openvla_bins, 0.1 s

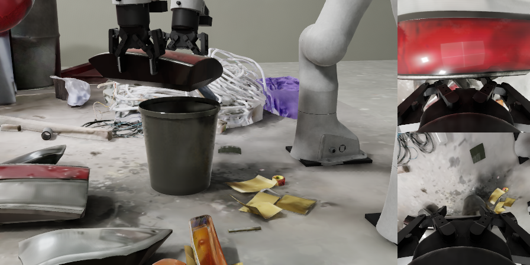R -49 -179 1288, -9 99 6, 90 11 -43, 85. L -145 -148 1109, 4 94 33, 87 12 -48, 85. Camera 447, 0 -96 -27

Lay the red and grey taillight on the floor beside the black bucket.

122 126 135 127 119 126 255 127 127 133 127 120 125 255
